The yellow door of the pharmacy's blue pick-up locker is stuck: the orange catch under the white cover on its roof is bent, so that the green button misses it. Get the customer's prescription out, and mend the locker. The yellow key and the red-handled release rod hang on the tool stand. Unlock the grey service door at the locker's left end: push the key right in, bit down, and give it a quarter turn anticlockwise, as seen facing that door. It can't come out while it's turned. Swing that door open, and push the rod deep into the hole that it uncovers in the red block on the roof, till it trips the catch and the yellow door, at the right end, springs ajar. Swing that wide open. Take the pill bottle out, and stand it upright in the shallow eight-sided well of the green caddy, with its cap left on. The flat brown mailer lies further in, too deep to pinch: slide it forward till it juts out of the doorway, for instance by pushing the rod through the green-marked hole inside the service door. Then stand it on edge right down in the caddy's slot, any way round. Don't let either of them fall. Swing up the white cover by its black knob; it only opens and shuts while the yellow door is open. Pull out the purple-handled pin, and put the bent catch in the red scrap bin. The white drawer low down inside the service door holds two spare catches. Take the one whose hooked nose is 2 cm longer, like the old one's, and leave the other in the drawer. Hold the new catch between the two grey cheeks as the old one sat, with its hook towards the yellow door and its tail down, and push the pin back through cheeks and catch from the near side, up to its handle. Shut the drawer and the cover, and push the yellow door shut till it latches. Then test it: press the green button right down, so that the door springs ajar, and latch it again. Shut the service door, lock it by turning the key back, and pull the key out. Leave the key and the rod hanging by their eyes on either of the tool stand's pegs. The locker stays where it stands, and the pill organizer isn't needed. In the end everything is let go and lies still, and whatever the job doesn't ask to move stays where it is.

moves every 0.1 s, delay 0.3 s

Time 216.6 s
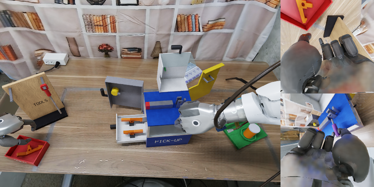C551 R540636331494571571600501508013e637587256 L388671335514597519511479597030e394602232

L525500504498500498500
L526499503498500497500
L531498506497498496500
L539497508497499495500
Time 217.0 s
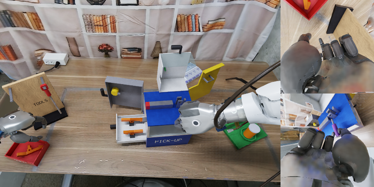C551 R540636331494571571600501508013e637587256 L401670338518597514508484598030e394604227

L526499504498500497500
L526499504497500497500
L532499506496499495500
L539498508496500495500
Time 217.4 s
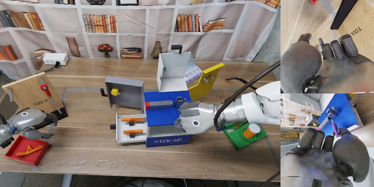C551 R540636331494571571600501508013e637587256 L410670340523597511505487599030e395606225

L527498505498500497500
L527497506498500497500
L532498507497499495500
L539497508497499494500
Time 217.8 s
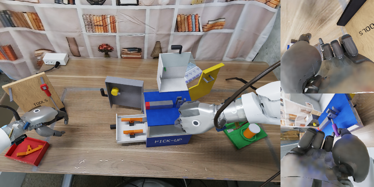C551 R540636331494571571600501508013e637587256 L423669343528596507503492600030e396608225

L527497505498500497500e501501503
L527497506498500497500e500500504
L532497508497499496500
L540497507496499495500
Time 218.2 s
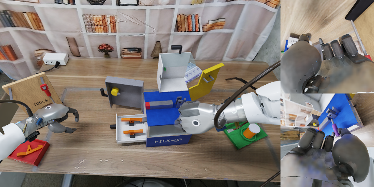C551 R540636331494571571600501508013e637587256 L434669345534594503500496600030e398611226

L528497505498500496500
L528496506498500496500
L532497508497499496500
L540496508497499495500
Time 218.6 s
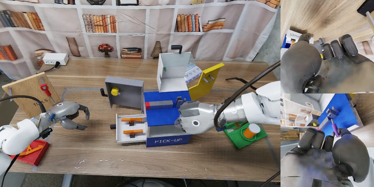C551 R540636331494571571600501508013e637587256 L446668348538592500498501600030e399613228

L528496505498500496500
L528496505498500496500
L532496508497499495500
L538495508497499495500
